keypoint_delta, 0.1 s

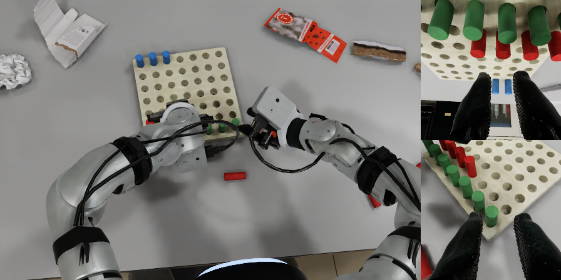R 65 902 360, -72 55 43, 51 1 86, 26. L -56 895 374, -10 84 53, -97 3 -23, 18. Camera 963, 0 94 34, 100 0 0

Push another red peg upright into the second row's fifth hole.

R510495480486489477481488490 L472497504529496514494493508
